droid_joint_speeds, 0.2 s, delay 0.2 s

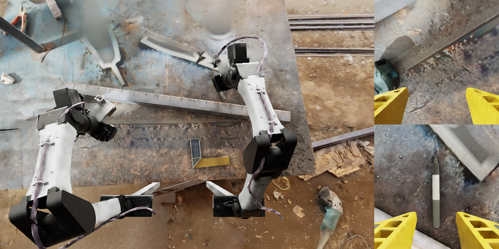R joints 6 127 110 -54 -4 -19, 504 -161 85, 32 11 -94, 43 -90 5, 45. L joints 18 95 71 -59 8 49, 309 311 92, 16 -8 -98, -51 -86 -1, 70. Camera 158 1 804, 22 -2 -98, 1 -100 2

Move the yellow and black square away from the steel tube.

[0.00, 0.00, 0.00, 0.00, 0.00, 0.00, 0.51, -0.47, -0.16, -0.17, 0.00, -0.13, -0.66, 0.25]
